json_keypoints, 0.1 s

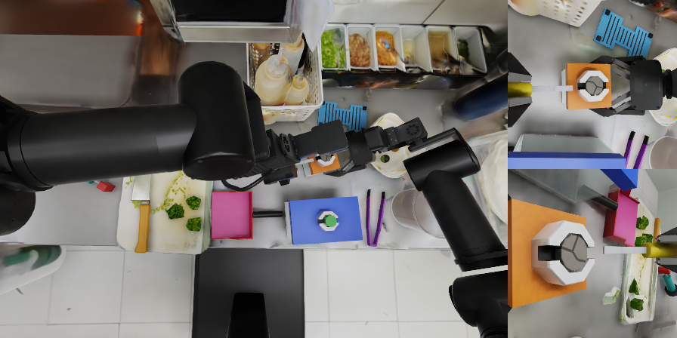R 411 -202 47, -19 80 -57, 97 23 0, 64. L 381 -90 162, 9 -39 -92, -97 -24 0, 16. Camera 293 -6 707, 14 -1 -99, 0 -100 1
{"right": {"points": [434.0, -297.7, 115.9, 370.2, -211.7, 47.2, 452.1, -192.2, 47.1]}, "left": {"points": [370.3, -43.8, 272.7, 363.7, -94.3, 162.5, 398.7, -85.7, 162.4]}}

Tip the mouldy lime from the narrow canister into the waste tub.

{"right": {"points": [434.3, -297.7, 115.9, 375.5, -210.5, 47.2, 447.5, -193.4, 47.2]}, "left": {"points": [372.9, -54.2, 273.8, 373.2, -103.6, 163.9, 392.6, -98.8, 163.7]}}
